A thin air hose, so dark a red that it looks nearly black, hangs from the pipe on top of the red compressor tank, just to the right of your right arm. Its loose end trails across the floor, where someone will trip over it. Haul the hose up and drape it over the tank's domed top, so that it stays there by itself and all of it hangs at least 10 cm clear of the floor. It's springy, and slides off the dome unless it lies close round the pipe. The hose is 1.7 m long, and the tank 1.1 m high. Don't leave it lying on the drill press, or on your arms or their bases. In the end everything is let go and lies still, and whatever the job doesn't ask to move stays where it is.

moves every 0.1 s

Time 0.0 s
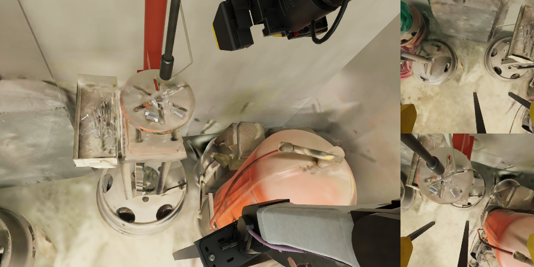C560 R532567330479590538590503543095 L409565275477588541589502545095

R505514500497503499493
R509529499493506498493
R513540499491508498500
R511527501494508498500
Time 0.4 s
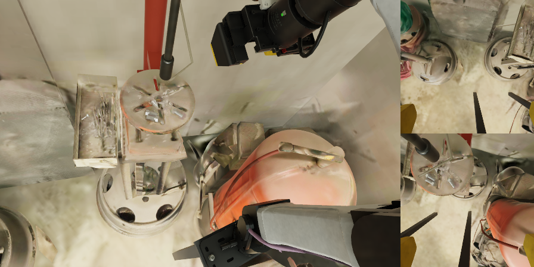C560 R534577329482594529592505539088 L409565275477588541589502545095

R512524502496508499492
R512526503496509498492
R516537501493511497495
R512527501495509498500
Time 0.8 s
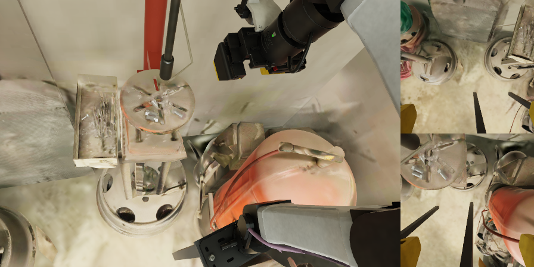C560 R537587328486596523595506532081 L409565275477588541589502545095

R513527503495509498492
R513531504494509497492
R516541503491510496500
R512532502493508497500
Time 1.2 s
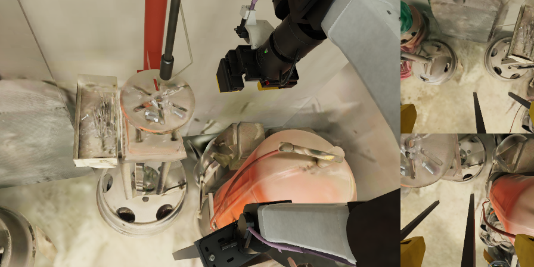C560 R541598328490598516597506524073 L409565275477588541589502545095

R513531503494509497492
R514532503494509497492
R516540501491510496500
R513532500493508497500
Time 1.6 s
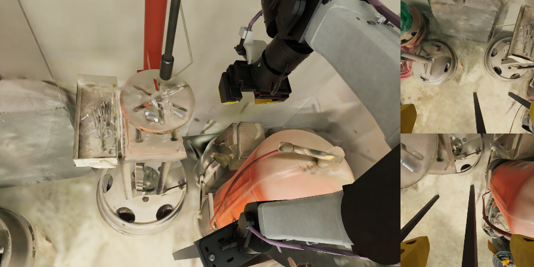C560 R544609329493599508599506516066 L409565275477588541589502545095

R511532500493507497492
R511533500493507497492
R513541499491507496500
R511533498492506496500
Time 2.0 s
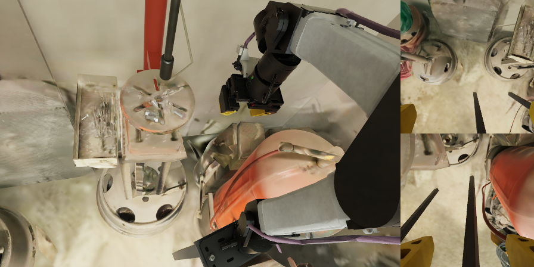C560 R547620328495600500599505510059 L409565275477588541589502545095

R510532497493505496500
R509533497493504496500
R511542494491504496500
R509533494492503497500
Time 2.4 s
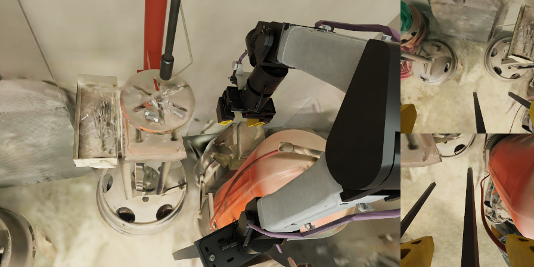C560 R548631328497600492600503506059 L409565275477588541589502545095

R508532495493502497495
R507533496493500497495
R507542492490500497500
R507534491491500497500
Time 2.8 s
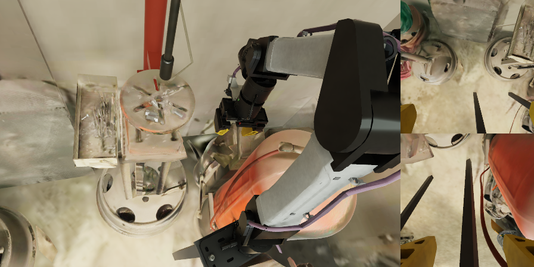C560 R549642326498599485600503505055 L409565275477588541589502545095

R506533491492498497500
R505534492493497497500
R505542490490495497500
R504533488491495498500
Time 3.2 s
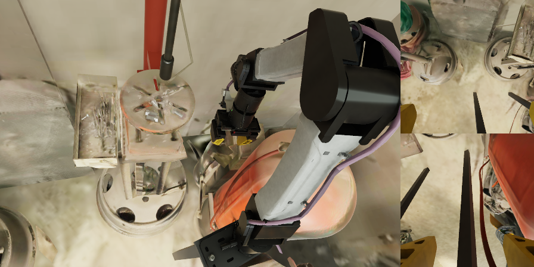C560 R550654325500597477600502506055 L409565275477588541589502545095

R504533489492495498500
R504534490492494498500
R504542488490494498500
R504532488491494498500
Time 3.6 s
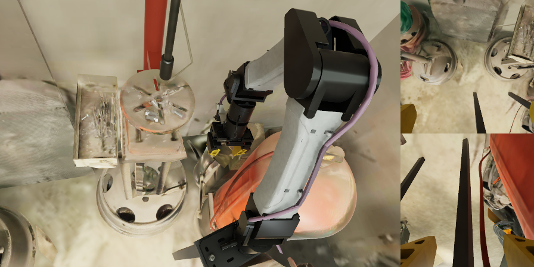C560 R551666321501595469600502509055 L409565275477588541589502545095

R503530492492494498500
R503531496493493498500
R503540493491492497500
R503531489492493497500
